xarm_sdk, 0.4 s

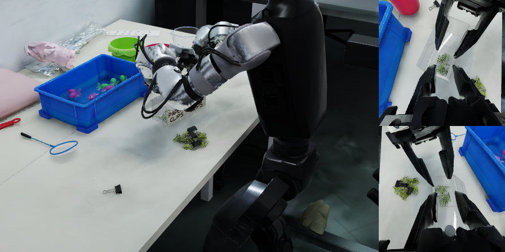R 307 -49 88, 21 73 -65, 96 -29 -2, 35. L 309 -10 89, 9 -60 -79, -99 -16 0, 34. Camera -390 1056 759, 43 -74 -52, -86 -51 0
right.set_servo_cartesian([307.1, -49.3, 88.3, -177.8, -49.7, 71.2])
right.set_gripper_position(369)
left.set_servo_cartesian([309.5, -9.8, 89.3, 179.7, -37.4, -80.9])
left.set_gripper_position(359)

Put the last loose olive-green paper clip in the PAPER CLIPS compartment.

right.set_servo_cartesian([289.8, -114.3, 111.0, -177.9, -58.3, 71.1])
right.set_gripper_position(850)
left.set_servo_cartesian([299.7, 56.5, 111.1, 179.7, -46.0, -80.7])
left.set_gripper_position(850)
